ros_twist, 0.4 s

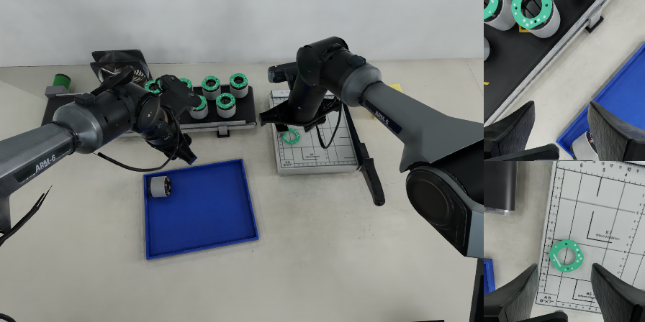R 447 -117 44, 9 3 -100, 19 -98 -1, 53. L 419 145 60, 33 -3 -94, -67 -71 -21, 54. Camera 89 9 589, 46 -2 -89, -4 -100 0

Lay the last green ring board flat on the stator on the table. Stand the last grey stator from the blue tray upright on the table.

right_twist: {linear: {x: 0.000, y: 0.000, z: 0.000}, angular: {x: 0.00, y: 0.00, z: 0.00}}
right_gripper: {position: 0.053}
left_twist: {linear: {x: -0.061, y: 0.031, z: -0.019}, angular: {x: 0.29, y: 0.31, z: -0.58}}
left_gripper: {position: 0.060}
